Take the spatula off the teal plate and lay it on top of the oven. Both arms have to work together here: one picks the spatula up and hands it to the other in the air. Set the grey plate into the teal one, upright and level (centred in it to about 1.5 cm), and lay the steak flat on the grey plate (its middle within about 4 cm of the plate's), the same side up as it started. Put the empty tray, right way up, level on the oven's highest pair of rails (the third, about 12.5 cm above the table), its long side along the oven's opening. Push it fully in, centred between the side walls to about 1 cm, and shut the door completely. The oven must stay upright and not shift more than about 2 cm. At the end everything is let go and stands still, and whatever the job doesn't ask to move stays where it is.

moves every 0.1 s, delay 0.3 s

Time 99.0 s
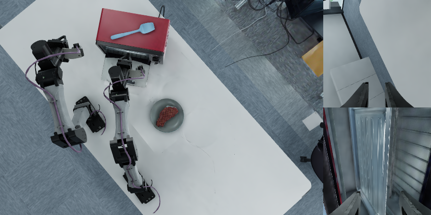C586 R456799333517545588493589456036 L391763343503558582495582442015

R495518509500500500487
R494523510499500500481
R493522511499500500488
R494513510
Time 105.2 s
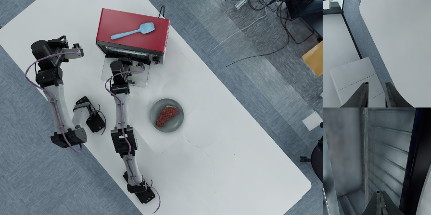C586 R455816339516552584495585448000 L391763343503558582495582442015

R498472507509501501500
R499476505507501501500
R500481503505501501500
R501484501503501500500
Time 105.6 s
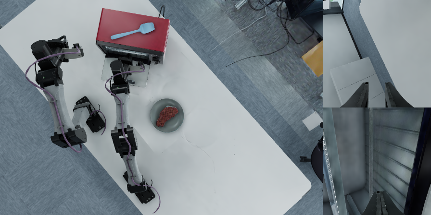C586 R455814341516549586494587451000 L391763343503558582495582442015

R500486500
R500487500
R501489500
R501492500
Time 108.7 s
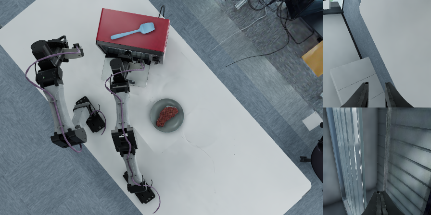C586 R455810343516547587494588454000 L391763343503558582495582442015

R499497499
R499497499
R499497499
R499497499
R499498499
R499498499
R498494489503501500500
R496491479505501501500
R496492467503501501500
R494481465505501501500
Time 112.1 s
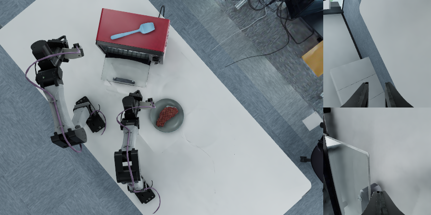C586 R466828294513564575489577437000 L391763343503558582495582442015

R503518494496500499500
R503515494497500499500
R503514494
R503514494
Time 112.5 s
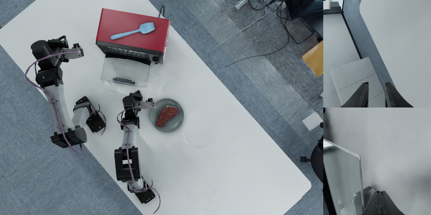C586 R466831293513565575489576436000 L391763343503558582495582442015

R503514494497500499500
R503513494497500499500
R501508496
R500502499
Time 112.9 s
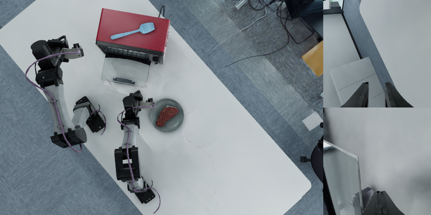C586 R466832293514565575489576436000 L391763343503558582495582442015

hold
hold
hold
R501501508499500500500
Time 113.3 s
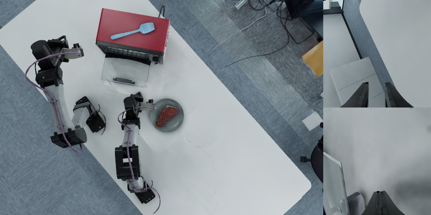C586 R467834292514567573489574434000 L391763343503558582495582442015

R503503516
R504503523498499500500
R505501526
R503490519498499500500
R501482511497500500500
R500474505496500500500
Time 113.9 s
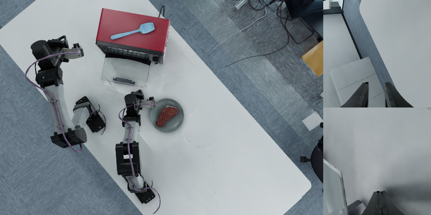C586 R468836296514567573490574433000 L391763343503558582495582442015

R500466504497500501500
R501454508
R502443513500500501500
R503436523
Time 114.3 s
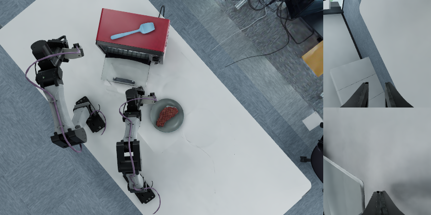C586 R469834300514571569490571430000 L391763343503558582495582442015

R505428534507500500500
R505431535512500500500
R505437535516500500500
R507434547520501500500
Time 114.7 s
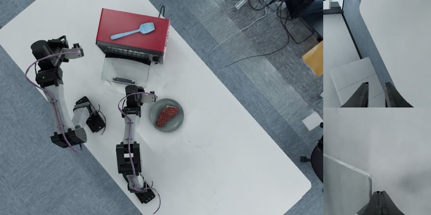C586 R468830299513580559490560421000 L391763343503558582495582442015

R506435547521501500500
R506438546522502499500
R506442546524502499500
R506444546525502499500
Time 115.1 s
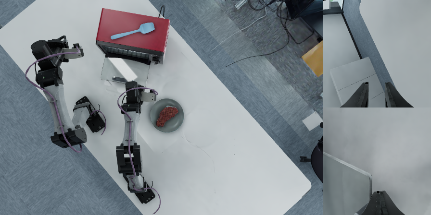C586 R469827299512584553490555417000 L391763343503558582495582442015

R506444546525502499500
R506444546525502499500
R508436557525502499500
R508437557525502499500
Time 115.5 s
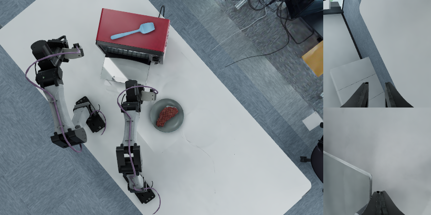C586 R469826299512584553490554416000 L391763343503558582495582442015

R508439556526502499500
R507442554529502499500
R507447550528502499500
R508445557526502499500
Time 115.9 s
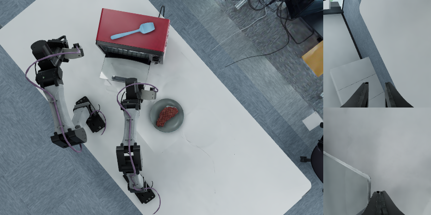C586 R469824300512585551490552415000 L391763343503558582495582442015

R509445560523501499500
R507458547517501499500
R505483529507501499500
R502510512496500500500
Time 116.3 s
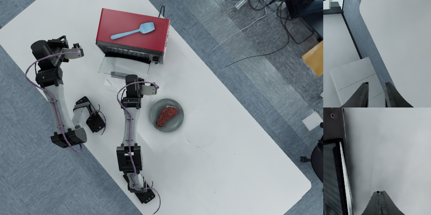C586 R470814310512577563490564424000 L391763343503558582495582442015

R500521508492500500500
R500524502490500500500
R499522498490500500500
R498520497491499500500
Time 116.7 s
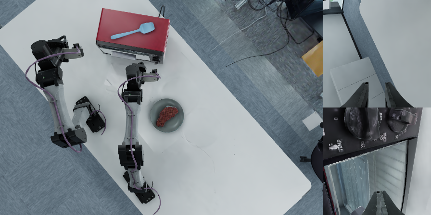C586 R473799327514562577489578439000 L391763343503558582495582442015

R498520496491499500500
R498522496491499500500
R498523496491500501500
R498523496491500501500
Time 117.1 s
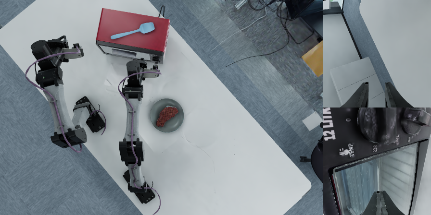C586 R474798330514561578490579439000 L391763343503558582495582442015

R497524493491500501500
R497524491490499501500
R496525489490499501500
R496525489490499501500
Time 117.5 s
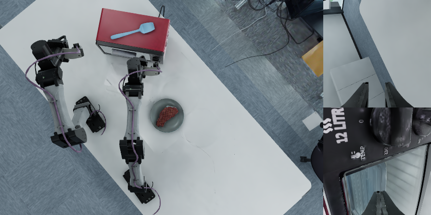C586 R474798333514561578490580440000 L391763343503558582495582442015

R496525489491499501500
R495525489491499501500
R496523490491499501500
R496521491492499501500
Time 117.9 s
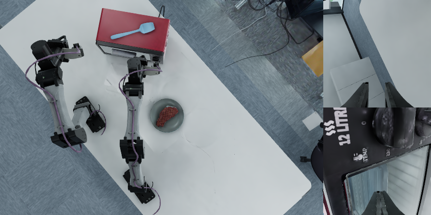C586 R474798332515561578489579440000 L391763343503558582495582442015

R496516494494499501500
R496508497
R498501499
R499498500
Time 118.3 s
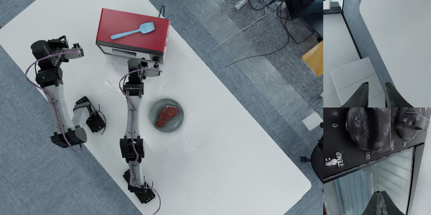C586 R474803330514566574489575435000 L391763343503558582495582442015

R500497500
R500497500
R500497500
R500497500
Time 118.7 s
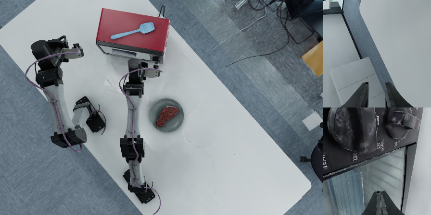C586 R474805330513568572489573433000 L391763343503558582495582442015

R500498500
R500497501
R500496501
R500496501
R500496501
R499490494502501500515
R499484488502501500515
R498476481501501500526
R497461481504501499516
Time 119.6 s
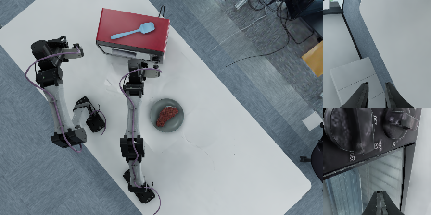C586 R474806329513568572489573433003 L391763343503558582495582442015

R496453481506500499523
R494455480505500499516
R495468486504500499508
R497480492
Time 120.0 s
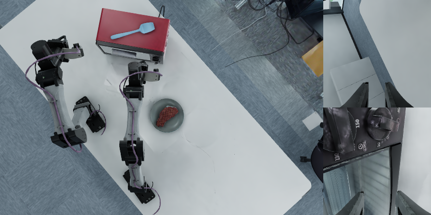C586 R474803323513570571488572431036 L391763343503558582495582442015

R498490495
R499492497
R499491497
R499491497
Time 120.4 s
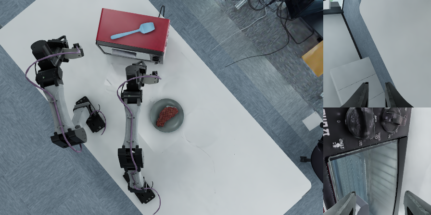C586 R473797321513568573489574433045 L391763343503558582495582442015

R499491497
R500491497
R501493498
R501496499
hold
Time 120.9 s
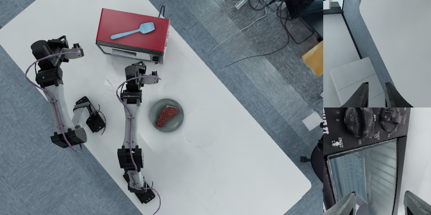C586 R472796320513567573489574434045 L391763343503558582495582442015

R501503500
R500502500
hold
R500502500
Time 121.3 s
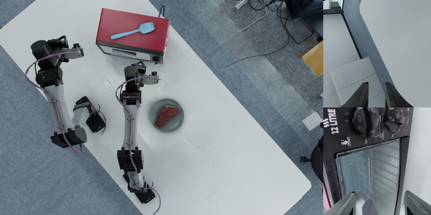C586 R472794320514567573489575434045 L391763343503558582495582442015

hold
hold
hold
hold
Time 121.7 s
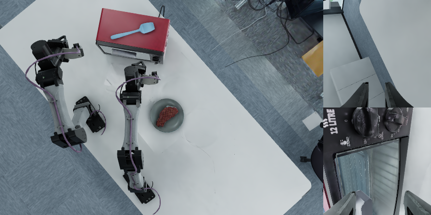C586 R472794320514567573489574434045 L391763343503558582495582442015

hold
hold
hold
hold
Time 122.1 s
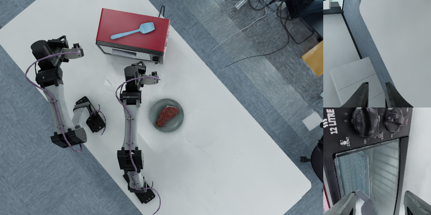C586 R472794320514567573489574434045 L391763343503558582495582442015

hold
hold
hold
hold
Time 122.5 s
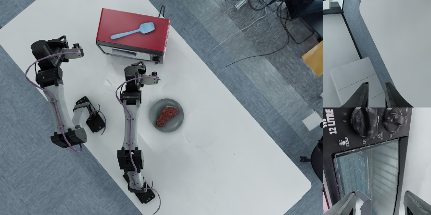C586 R472794320514567573489574434045 L391763343503558582495582442015

done
